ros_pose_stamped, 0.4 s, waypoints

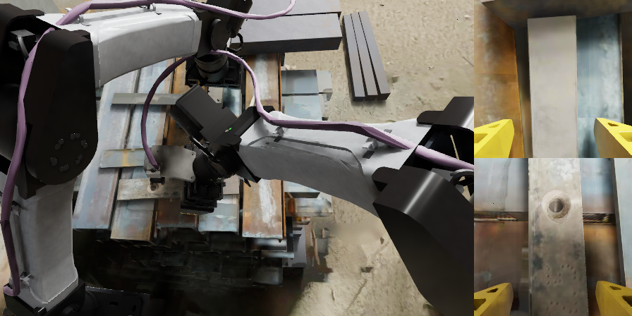R 228 138 13, -8 55 -83, 99 14 -1, 60. L 470 116 21, 38 9 -92, 4 -100 -8, 59. Camera 52 -2 554, 41 9 -91, 11 -99 -5
right_pose: {position: {x: 0.2281, y: 0.1379, z: 0.0133}, orientation: {x: -0.629, y: -0.722, z: -0.186, w: 0.220}}
right_gripper: {position: 0.0600}
left_pose: {position: {x: 0.4699, y: 0.1163, z: 0.0207}, orientation: {x: -0.980, y: -0.013, z: -0.194, w: 0.043}}
left_gripper: {position: 0.0590}

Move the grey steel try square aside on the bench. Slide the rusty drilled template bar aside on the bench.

right_pose: {position: {x: 0.2242, y: 0.1300, z: -0.0014}, orientation: {x: -0.636, y: -0.724, z: -0.163, w: 0.213}}
right_gripper: {position: 0.0598}
left_pose: {position: {x: 0.4655, y: 0.1190, z: 0.0018}, orientation: {x: -0.981, y: -0.012, z: -0.186, w: 0.046}}
left_gripper: {position: 0.0582}
